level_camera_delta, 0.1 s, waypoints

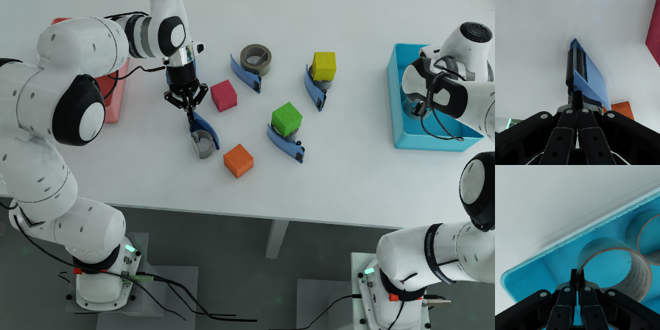R 499 1088 646, -1 100 1, 51 0 86, 5. L -151 1123 653, 13 87 -48, 97 -1 25, 0. Camera 1195, 1 92 40, 100 -1 0

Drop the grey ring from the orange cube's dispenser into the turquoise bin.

R506510497499498499495 L501508497498501501499
